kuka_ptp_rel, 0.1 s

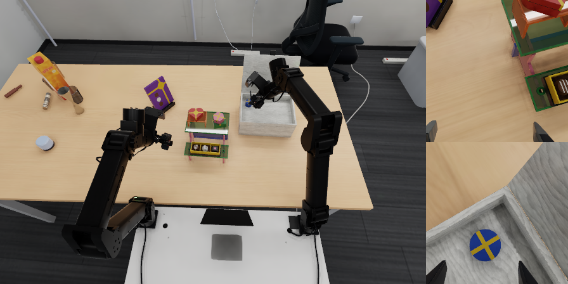R joints 16 126 119 -53 -21 -38, 505 -114 125, 31 47 -83, 83 -55 0, 52. L joints -3 53 54 -49 10 12, 263 259 192, 61 -20 -76, -32 -95 -1, 70. Camera -189 31 905, 51 3 -86, 4 -100 -2

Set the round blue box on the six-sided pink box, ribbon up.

R: PTP_REL {A1 0.42, A2 0.81, A3 -0.31, A4 1.60, A5 0.20, A6 0.92}
R: GRIP(51.5)
L: GRIP(71.4)
